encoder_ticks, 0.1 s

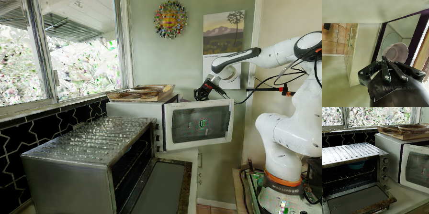R joints 26 -37 -72 -124 0 126 20, 401 -381 255, 54 24 -81, 75 31 59, 4. Camera 239 661 476, 37 -90 -22, -93 -37 -4
2348,1628,1225,640,2049,3479,2272,4

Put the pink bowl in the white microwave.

2394,1632,1168,600,2054,3561,2247,0
